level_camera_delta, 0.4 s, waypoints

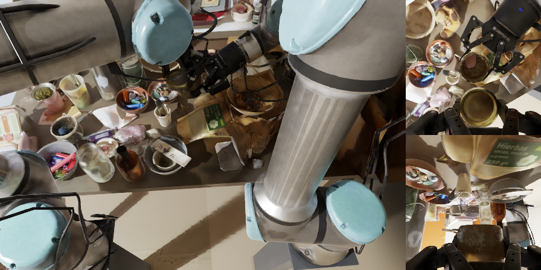R -48 542 509, -86 34 -38, 41 0 -91, 66. L -65 456 451, -1 100 0, 89 0 -47, 64. Camera 724, -1 85 53, 100 1 0

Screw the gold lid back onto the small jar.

R499499505524500507460 L500500500500499500460
